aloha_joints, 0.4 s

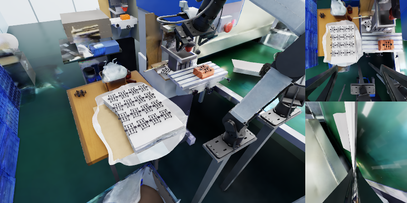R joints -50 119 36 47 -10 93, 299 -470 123, 64 -49 -59, -35 50 -79, 7. L joints 13 77 97 -84 6 11, 274 204 454, 45 -1 -89, 0 -100 1, 98. Camera -176 594 690, 66 -34 -67, -46 -89 0
[0.224, 1.349, 1.699, -1.467, 0.108, 0.191, 1.00, -0.873, 2.082, 0.628, 0.816, -0.179, 1.622, 0.07]

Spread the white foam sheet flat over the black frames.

[0.224, 1.349, 1.699, -1.467, 0.108, 0.191, 1.00, -0.881, 1.823, 0.683, 0.538, -0.197, 1.646, 0.00]
